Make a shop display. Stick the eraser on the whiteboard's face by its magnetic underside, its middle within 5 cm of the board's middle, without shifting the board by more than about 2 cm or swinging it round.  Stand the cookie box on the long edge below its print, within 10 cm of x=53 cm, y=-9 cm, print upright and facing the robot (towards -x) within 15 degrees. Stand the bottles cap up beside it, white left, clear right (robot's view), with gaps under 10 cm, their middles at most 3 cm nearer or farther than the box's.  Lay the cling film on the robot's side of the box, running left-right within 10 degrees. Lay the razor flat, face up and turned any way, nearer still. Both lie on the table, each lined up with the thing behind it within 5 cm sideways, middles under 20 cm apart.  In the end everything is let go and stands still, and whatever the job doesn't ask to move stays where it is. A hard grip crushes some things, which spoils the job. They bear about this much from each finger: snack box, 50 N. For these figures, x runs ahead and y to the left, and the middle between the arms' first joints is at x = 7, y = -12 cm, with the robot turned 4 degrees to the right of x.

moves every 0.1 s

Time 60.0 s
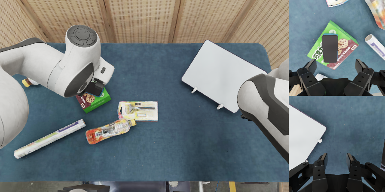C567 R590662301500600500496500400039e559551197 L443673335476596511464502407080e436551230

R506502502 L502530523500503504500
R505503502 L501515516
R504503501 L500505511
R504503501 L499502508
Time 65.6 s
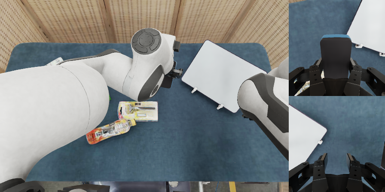C567 R591663302501600500498500400039e559551198 L524667341526593526593484466049e448556244

L593506504485455468490
L593510505483456468490
L594512505482457468490
L593516506480459468490
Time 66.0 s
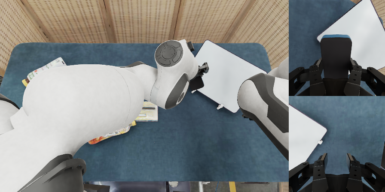C567 R591663302501600500498500400039e559551198 L555670340544585527585450519049e458563254

L592519508479460467490
L582522513480465471490
L572524516482471475490
L553524522488480482490
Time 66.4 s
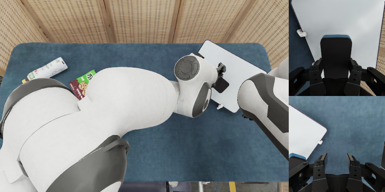C567 R591663302501600500498500400039e559551198 L575676339555578528560439552049e469573262

L539522526493487488490
L525515525497492492490
L517508522499495495490
L511500516500497496490
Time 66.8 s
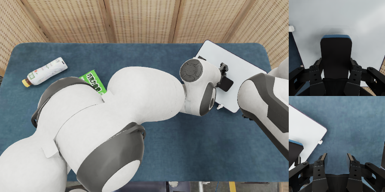C567 R591663302501600500498500400039e559551198 L584685344559576528550438561049e476583268

L508495511500498497490
L505492507500498497490
L504491505
L503491504
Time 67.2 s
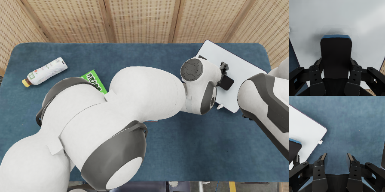C567 R591663302501600500498500400039e559551198 L585685346559575529549438561049e476585269

L503491504
L502492503
L501495502
L500497500
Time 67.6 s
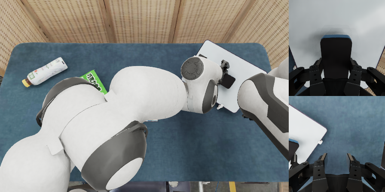C567 R591663302501600500498500400039e559551198 L586683347560574530546437563049e476585269

hold
hold
hold
hold
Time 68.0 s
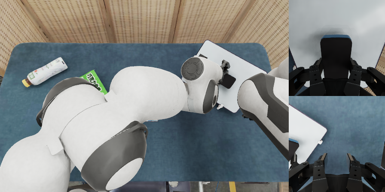C567 R591663302501600500498500400039e559551198 L586683347560574530547437562049e476584269

hold
hold
hold
hold
hold
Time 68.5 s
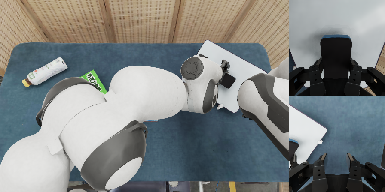C567 R591663302501600500498500400039e559551198 L586683347560574530547437562049e476585269

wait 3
L500503500
L501506502
L503508504
L504510506
L504509506
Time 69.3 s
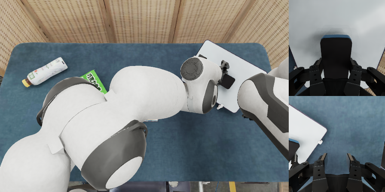C567 R591663302501600500498500400039e559551198 L586684346560574529547437562049e476585269

L505507507
L505504508501500500531
L506503508501500500531
L506502508501500500531
